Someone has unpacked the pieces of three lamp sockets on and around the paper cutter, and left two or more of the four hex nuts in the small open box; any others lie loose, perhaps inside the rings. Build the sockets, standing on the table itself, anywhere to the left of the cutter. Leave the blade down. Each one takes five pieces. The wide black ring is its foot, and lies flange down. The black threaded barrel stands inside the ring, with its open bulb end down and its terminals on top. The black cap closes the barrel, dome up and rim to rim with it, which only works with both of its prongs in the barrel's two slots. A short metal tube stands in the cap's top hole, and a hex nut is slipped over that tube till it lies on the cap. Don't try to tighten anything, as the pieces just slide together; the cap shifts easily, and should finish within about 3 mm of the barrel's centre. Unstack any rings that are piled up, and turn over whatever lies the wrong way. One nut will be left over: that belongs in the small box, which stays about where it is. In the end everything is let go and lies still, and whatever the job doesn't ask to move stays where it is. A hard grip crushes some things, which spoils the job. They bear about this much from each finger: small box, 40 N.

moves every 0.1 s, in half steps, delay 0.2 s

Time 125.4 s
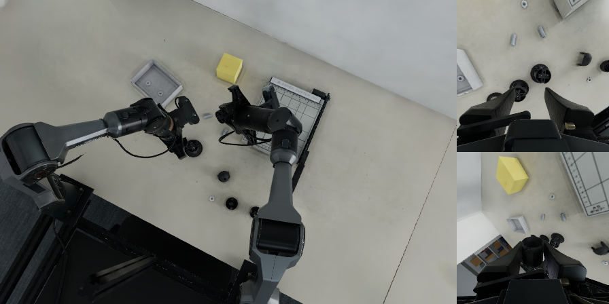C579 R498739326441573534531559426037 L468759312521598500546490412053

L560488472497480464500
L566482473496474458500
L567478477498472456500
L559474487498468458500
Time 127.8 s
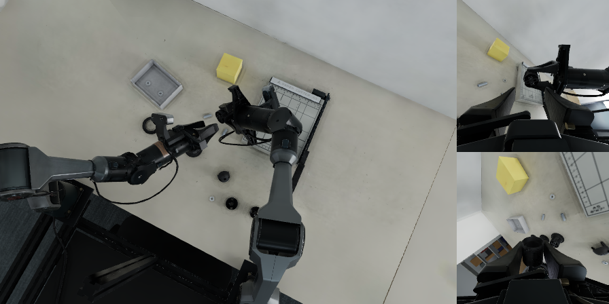C579 R498739326441573534531559426037 L489734316575537555560427468053

L508500509
L505500505
L505500503
L505500503
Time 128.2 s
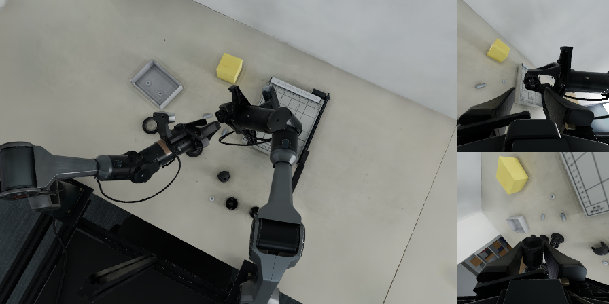C579 R498739326441573534531559426037 L490734318575536556559426468053

L504500501
hold
hold
hold
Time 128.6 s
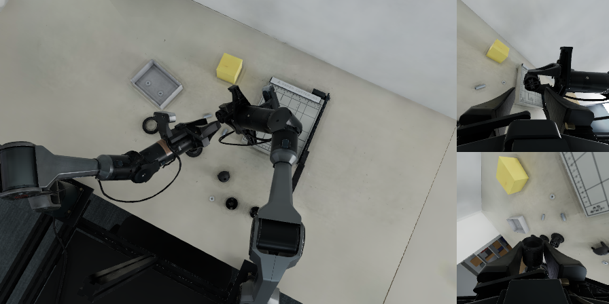C579 R498739326441573534531559426037 L490734318575535556559426467053

hold
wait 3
L505502505
L510504508
L517504513
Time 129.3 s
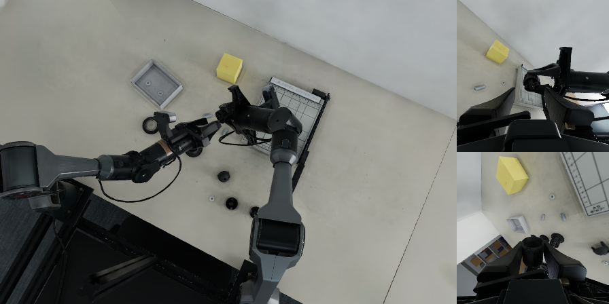C579 R498739326441573534531559426037 L491734318575535557559426467053

L519502517
L512502512
L512506510
L512510508
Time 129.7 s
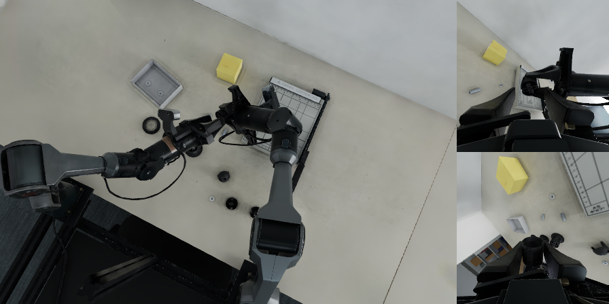C579 R498739326441573534531559426037 L494734321575533557558426467053

L509510506
L509510506
L510510508
L510510508
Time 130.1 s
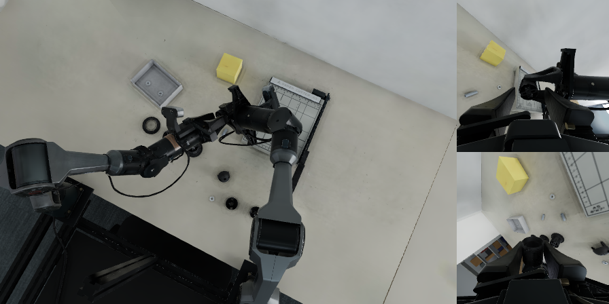C579 R498739326441573534531559426037 L495735322575533557559426467053

L507510507498498502500
L507508505
L503508504
L500506502
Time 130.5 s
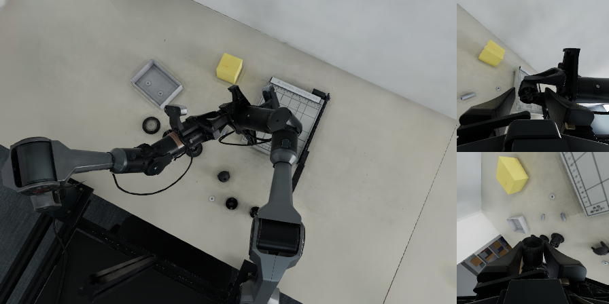C579 R498739326441573534531559426037 L497736323575534557559426467053

L498506500498500502470
L498504498498500502470
L498504498498500502484
L498502500498500502489
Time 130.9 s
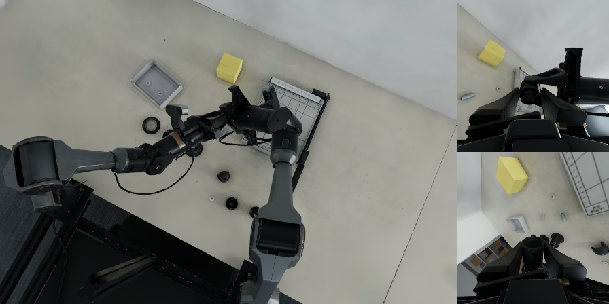C579 R498739326441573534531559426037 L497736324574534558559426467036

L498502500500500502489
L498502498500500502489
hold
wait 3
R502500498500500500516
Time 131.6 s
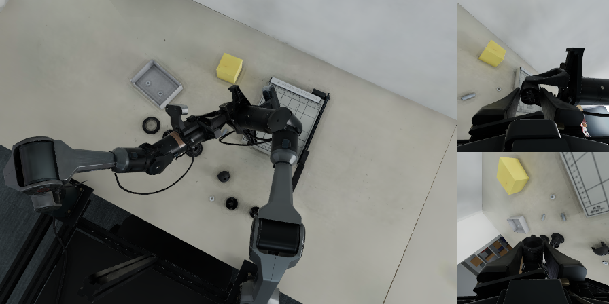C579 R498739326441573534531559426037 L497736324574534558559427467036

R502500498500500500516
R500500498498500500511
hold
hold
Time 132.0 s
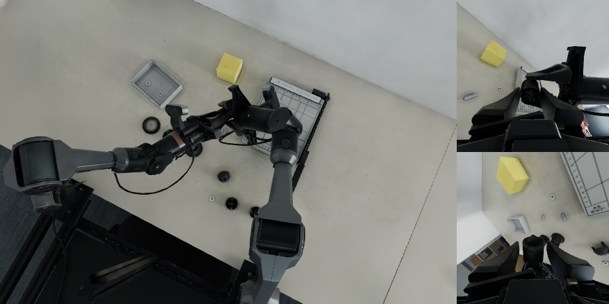C579 R498739326441573534531559426051 L497737324574535558560428467036

hold
hold
R505490493500498500500 L490496488500504500490
R509480484 L479494476501508504490
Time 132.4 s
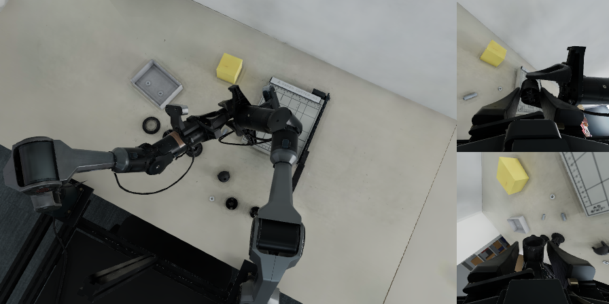C579 R498739326441573534530559425051 L497737324574535558560427467036

R498470488510498500500 L473500466503518514490
R485464495518498501500 L476508458504528522490
R485476499514498499500 L475520464506534531490
R491484506510500500500 L472532469509536537490
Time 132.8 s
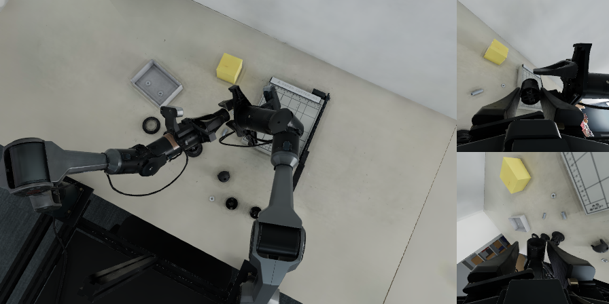C579 R497735324440572535532561428051 L493736320576538553561430464036

R498488511508502500500 L463544475510538543490
R504486511508504500500 L455552476511538549490
R504488509508504500500 L443550489513534548490
R503492506 L437538502517528546490
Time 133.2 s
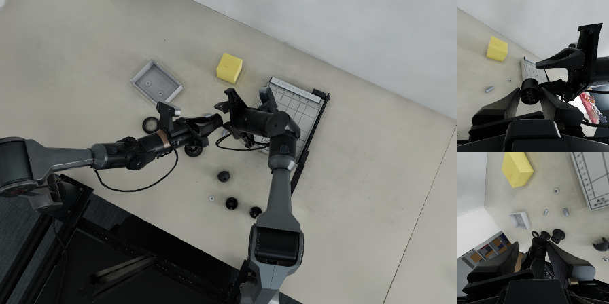C579 R496734324440571536532563430051 L487741317575551541565444449036

R502498502 L429534512518524543490
L425534512517524546490
L424534508515524544490
L423534505513526544490
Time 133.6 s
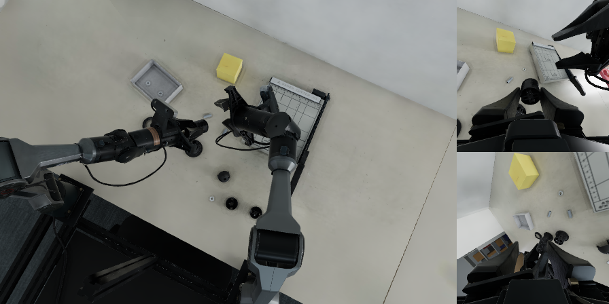C579 R496733325440570539532565431051 L476747318566566535568465436036

R472500501510500498500 L427530500510526541490
R442498505520498496500 L428528497507526537490
R442496505518498497500 L446520496505520527490
R431502493516496499500 L454516495502516522490
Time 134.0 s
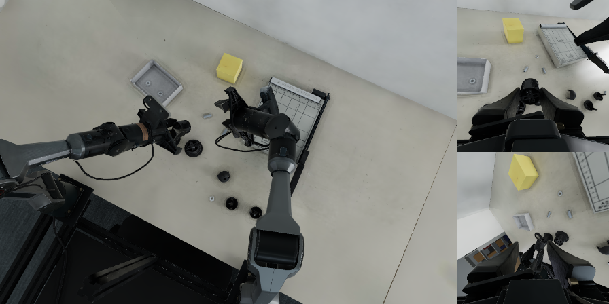C579 R494733325441569542532568433051 L464751319554578531564485425036

R428508483514496497500 L456514494500514520490
R420514477516496497500 L450516495503516524490
R433510480512496498500 L460514493502514520490
R438514473511496496500 L456514496502512520490
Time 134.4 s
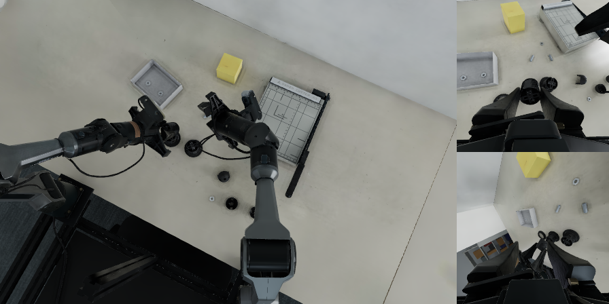C579 R482735323441566547534573440051 L457754318548584527559493419036

R440518465511496492500 L451512497502512522490
R436524455510498490500 L445514498503514524490
R446520464509498492500 L453512499502512520490
R455522456508498488500 L453512501502512520490
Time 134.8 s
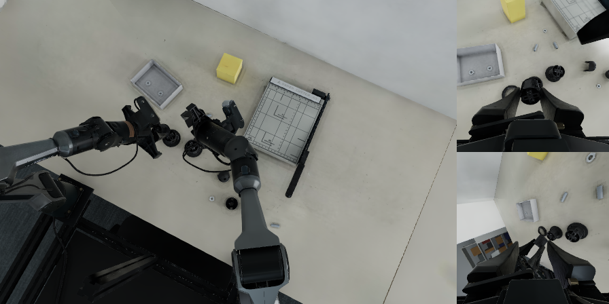C579 R471738317443565550538575445051 L449756318540588525554499416036

R460528449508496486500 L451512501502510522490
R460534439507496482500 L445514502503510524490
R466528450505496485500 L454512503502508520490
R478530447505498483500 L462516505501504514490
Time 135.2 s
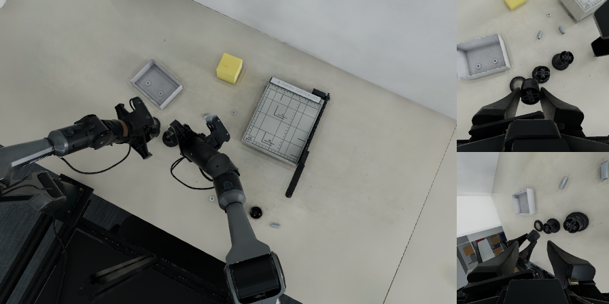C579 R464742308447567551544574449051 L442757318532592524548506413036

R486536439506500480500 L469518508500504510490
R493544430508500476500 L471522510500504508490
R493536444506500480500 L477520508499504506490
R504534444506498478500 L488514502
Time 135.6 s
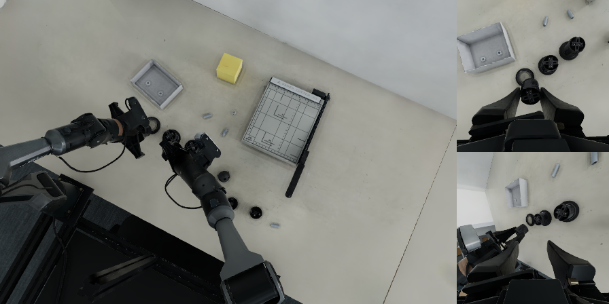C579 R461748298454571553552570451051 L437759320526593524546510412036

R513532439508498476500 L496510499
R519538429509496472500 L498508498
R515530448508496480500 L498506498
R521524451513496481500 L498506498
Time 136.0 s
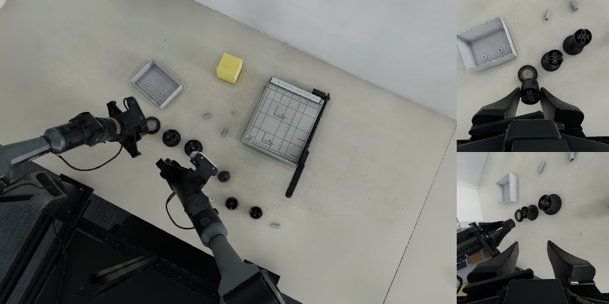C579 R463754287464576554562563453051 L435760320526594524544511411036

R531522447516494477500 L498506500
R534522445515494473500 L498506500
R542522445515494471500
R553520447514494467500
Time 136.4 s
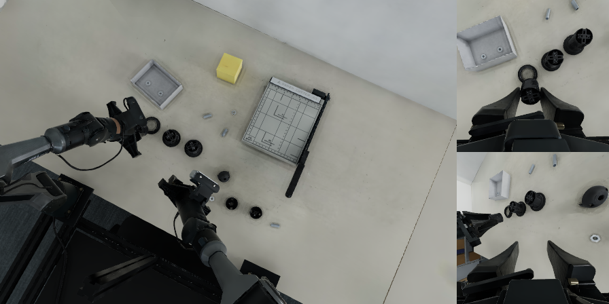C579 R468758278472576558571557459051 L435761320525594523545510411036

R553518455512494469500
R557514458512494467500
R565512459514494465500
R559510466512494469500
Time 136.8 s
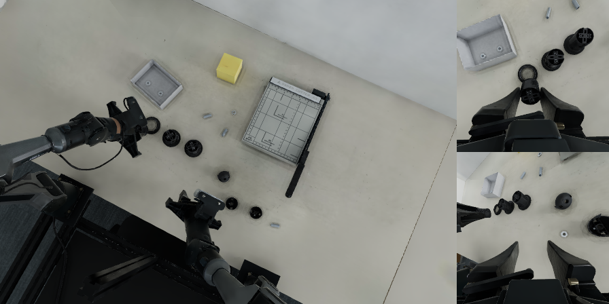C579 R476761269484576563581547464051 L435761320525594523545510411036

R563506469512494467500
R562502472512494469500
R561502476512494469500
R542500486508496478500
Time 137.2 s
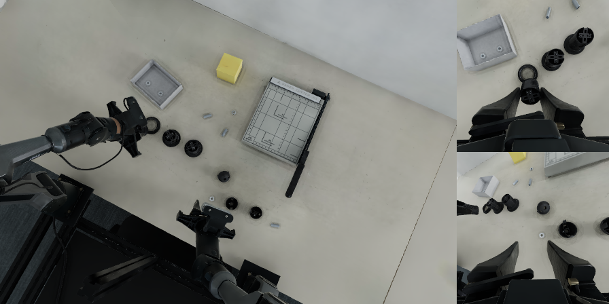C579 R487762263495574567589533470051 L435761320525594523545510411036

R533498490507496482500
R529496492507496484500
R531498492505496485500
R527498493505496485500
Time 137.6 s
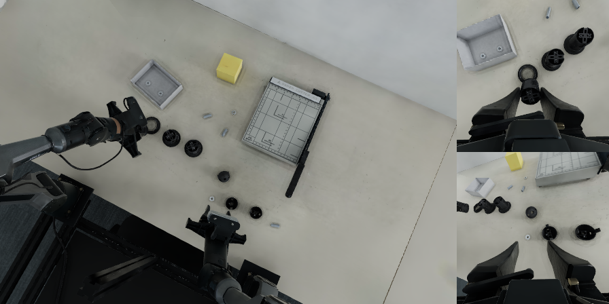C579 R494762261502571570593524472051 L435761320525594523545510411036

R521498494504496487500
R520498496504496489500
R520498496504496489500
R518498497504496489500
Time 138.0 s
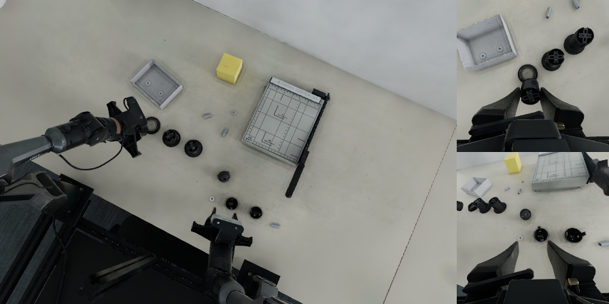C579 R498762260506570571595519474051 L435761320525594523545510411036

R516498497504498491500
R510498498503498493500
R506498499
hold
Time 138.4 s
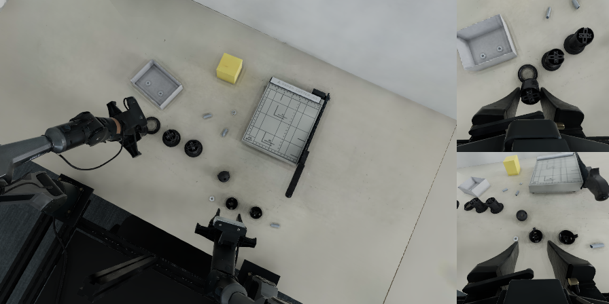C579 R501762259508568572596515475051 L435761320525594523545510411036

hold
hold
hold
hold
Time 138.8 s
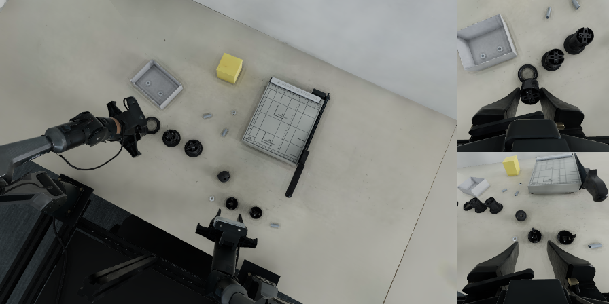C579 R501762259509568572596515475051 L435761320525594523545510411036

hold
hold
hold
L507498505502500500490
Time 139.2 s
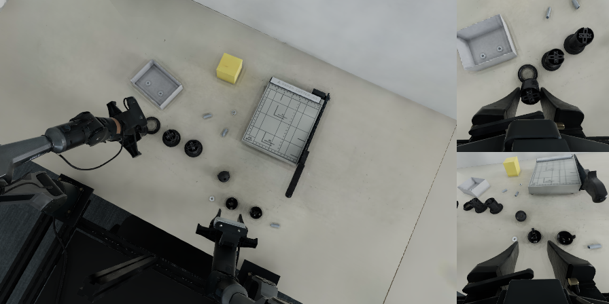C579 R501762259509568573596514475051 L435761320525594523545510411036

L512498512
L521498523504502497490
L528496531507502495490
L529500533507502495490
L526504530505500495490
L518502521
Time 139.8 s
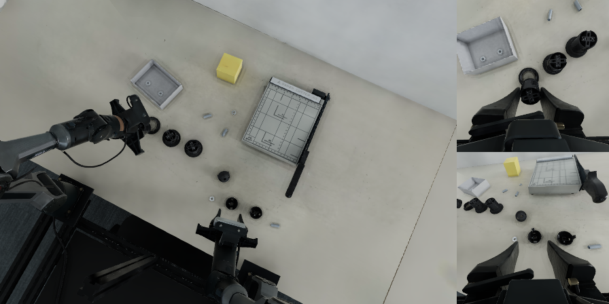C579 R501762259509568573596514475051 L438762323526593524545510411036

L516502517
L515504515
L512502512
L510502510
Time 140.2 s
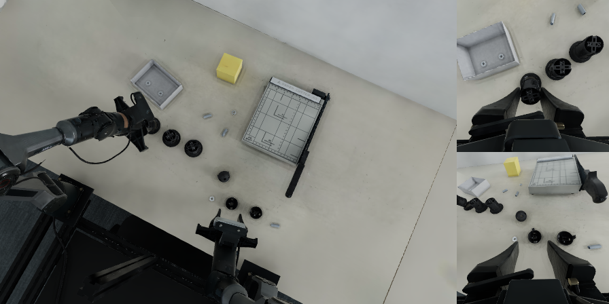C579 R501762259509568573596514475051 L440764325526593525545511411036

L510504508
L507504507500500500490
L505504505
L505502503
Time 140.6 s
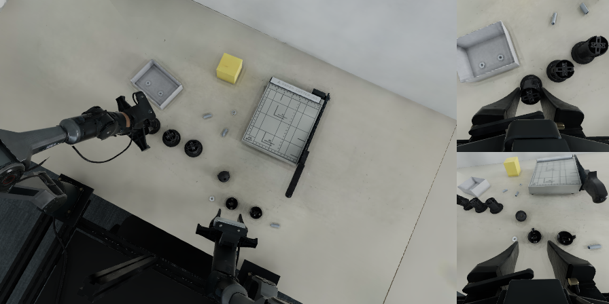C579 R501762259509568573596514475051 L440766326526593525545511411036

L505500503
L505498503
L505496503
L504496501
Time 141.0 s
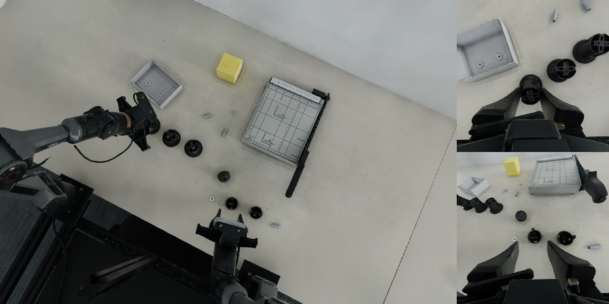C579 R501762259509568573596514475051 L440767326526593524545510411036

L504496501
L504496501
L502498502
L502498502
L502498502
L502498502
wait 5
R492518500487492494500 L498498500
R484536499473484487500
R486538513467488488500 L495498497
R491532528468496492500 L493498493
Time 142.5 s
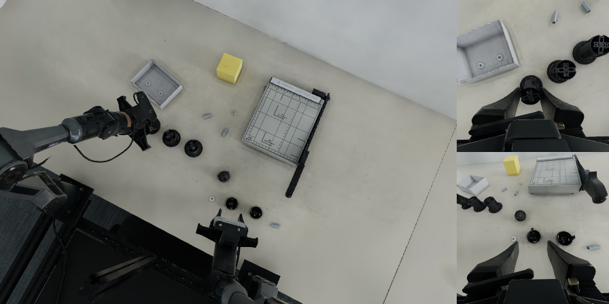C579 R501764259510571570597509477051 L440767326526593525545511411036

R499526537477504498500 L492500491
R499524537486506503500 L490502488
R497526529493504505500 L487504486498500502490
R495526525495502505500 L485504487497500505490
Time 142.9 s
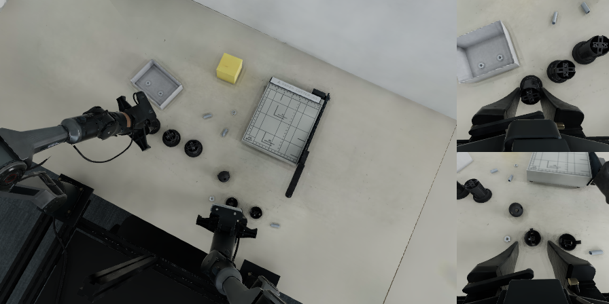C579 R502769264515579559597501475051 L440766326527593525545511411036

R493518516497500505500 L488504490
R494514511496500503500 L486506489491500508490
R497512507 L483510485486500513490
R495508507 L487510486485500517490
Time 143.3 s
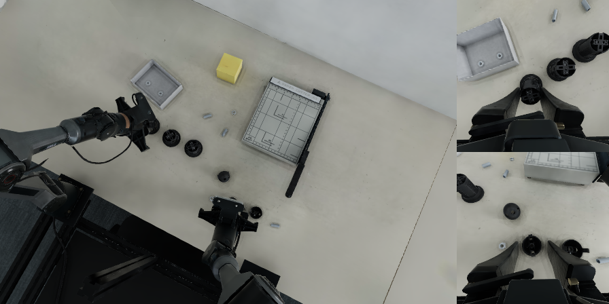C579 R503772267515580557597499475051 L439767325526594524545511411036

R493504505 L490510490483500518490
R493502503 L493510493481498518490
R492500502 L493510493481500520490
R492500502 L493510493481500520490
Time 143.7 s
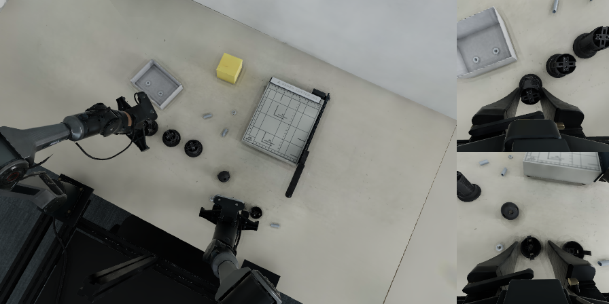C579 R504773267516581557597499475051 L439767324519597517544507411036

R492500502 L491510494481500520490
R492500502 L491510494481500520490
R496500501 L493510493481500520490
L495508497485500517490
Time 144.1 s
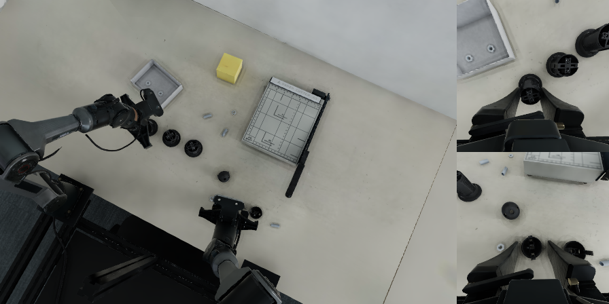C579 R503774267515581557597500475051 L439768325510599509544503410036

L496506499487500515490
R500498500498502500470 L498506500492498510490
R500498502500500500470 L498504500495500507490
R500498500500500498483 L495504497497500505490
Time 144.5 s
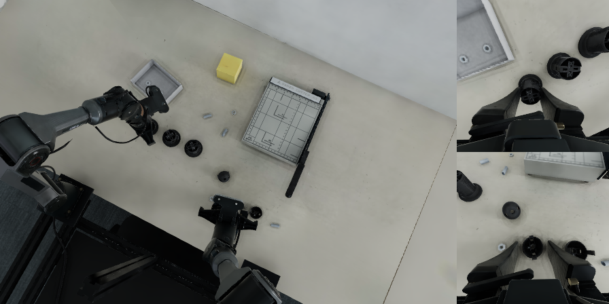C579 R503774267514582556597500475039 L440768326504600503543501410036

R500498500500500500488 L493504495497500505490
R500498500500498500488 L493504493497500505490
R498498500500498500488 L493504493497500505490
L493504493497500505490
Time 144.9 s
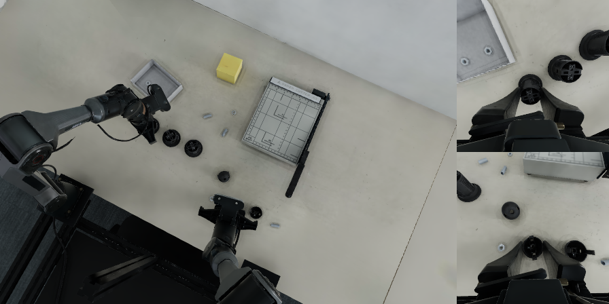C579 R503774267515582556596501474035 L441769327504600503544501410036

L493504493497500505490
L493504493
L495502495
hold
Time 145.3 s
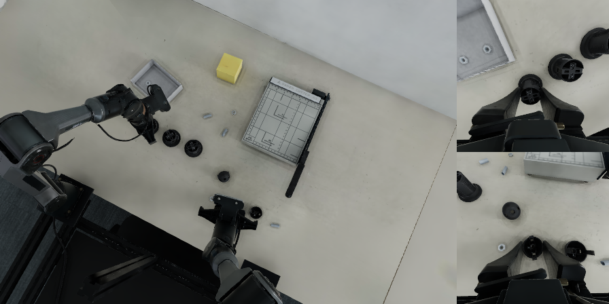C579 R503773267515582556597500474035 L440769326503600502544501410036

hold
hold
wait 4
R498484500502500502490 L500500500498500500519
R496468501507500503490 L500500500498500500519
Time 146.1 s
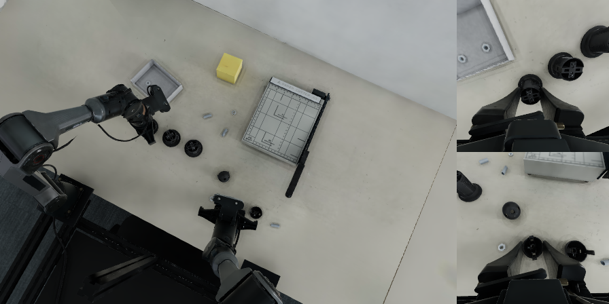C579 R503773267515582556597500474035 L440769326502600502544501410036

R498474498 L500500500500500500512
R500488498
L498490498498500500500
L495478495496500503500
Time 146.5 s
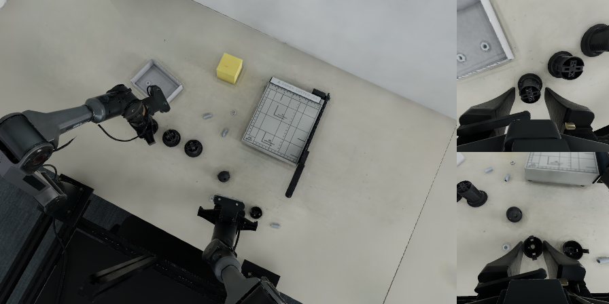C579 R502770267513581558596503474035 L439769325502600501544500410054

R480486504501502514490 L499458496500500500500
R460474506502504530490 L508440498505498495500
R439470512500506543490 L529432505517498482500
R432474515497508549490 L547432509525496471500
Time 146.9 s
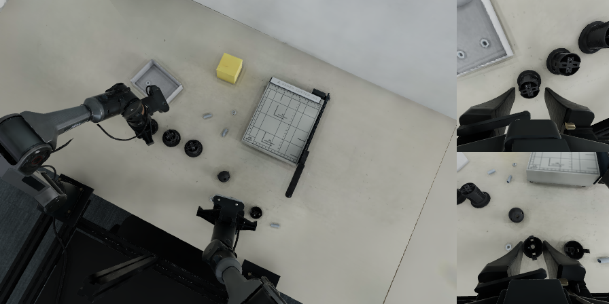C579 R500768268508581558596510473035 L439765325501600500543500410053

R431470521496508552490 L553436500530496464500
R432464525496508552490 L555442491531498459500
R432454529496506552490 L551446478529500458500
R433448531498506551490 L548444473526502456500
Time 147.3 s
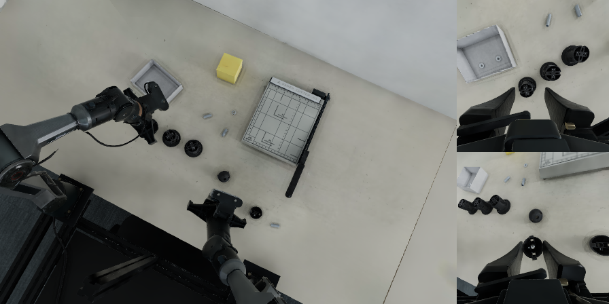C579 R489762271488581557588535468035 L446755324517598514545505411054

R437440532498504551490 L543442467524502455500
R443432531495504548490 L540440464522502455500
R463452519496502531490 L528456476516500466500
R481480508502500520490 L517474491508500480500
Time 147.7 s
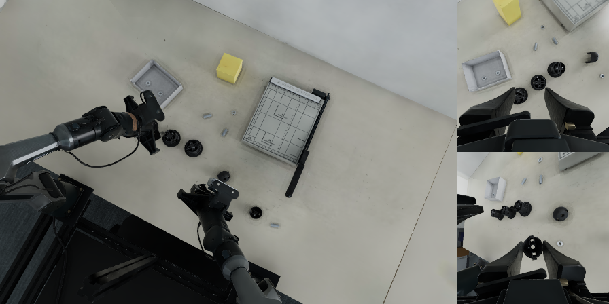C579 R478753277468576557574558464035 L453747318538589526545507411054

R479472508503498524490 L520466486510502476500
R468452514503498536490 L526452475512502465500
R455426521505496546490 L530438464514504455500
R451412522503494548490 L529434460513504451500
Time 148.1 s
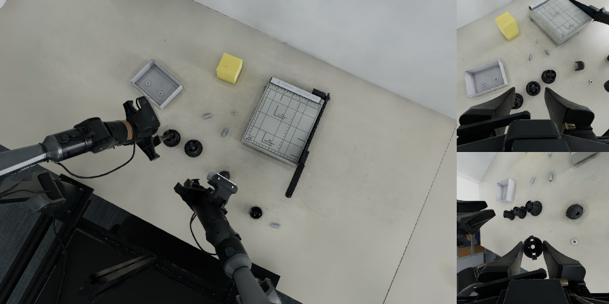C579 R475748279459572557565566463035 L455743315549582530544506411054

R454406517503490546490 L526432456511506449500
R459402510500490545490 L522430453506504448500
R464396501500486545490 L515428452504506448500
R469392496500484545490 L511428451502506449500
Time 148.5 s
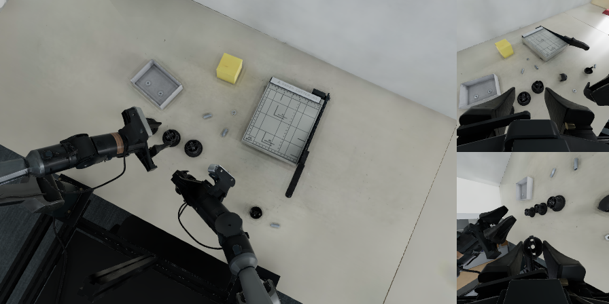C579 R468733283441557557545582465035 L459734308569565532542501409054

R476396490500482541490 L506432456501506453500
R479402486501482535490 L502438459500506455500
R484416483499484529490 L499446465501506461500
R490418478499484527490 L496448466501508463500
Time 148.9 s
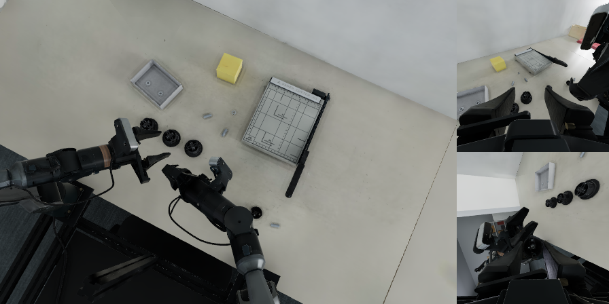C579 R464716283425541553528591469035 L460725300583546531538492408054

R493416473499482525490 L493448465499508464500
R494416469501480524490 L491448465499508464500
R495444476499484516490 L486444458498512460500
R497474484500490508490 L481438453496512456500
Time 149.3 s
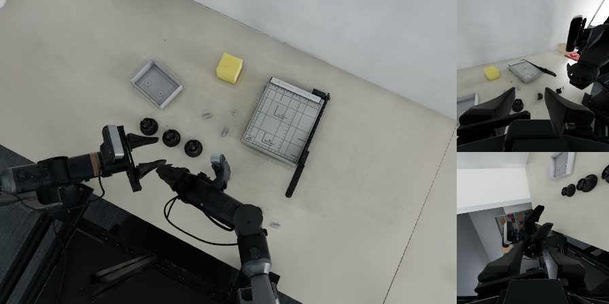C579 R463702280416529546517594471035 L460718295591531527532486406054

R498492492 L474436448493516452500
R499498496 L470436449495516452500
R499498496 L477454466493510465500
R499498496 L479458467494510471500
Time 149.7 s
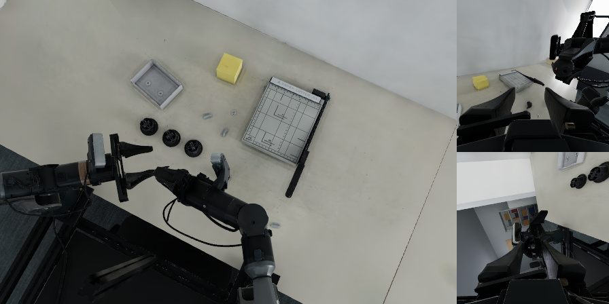C579 R463699278414526544515595472035 L456710287598511519521477405054

R499498496 L478458472494510471500
L481462475495508474500
L485466476495508476500
L490468480496506478500
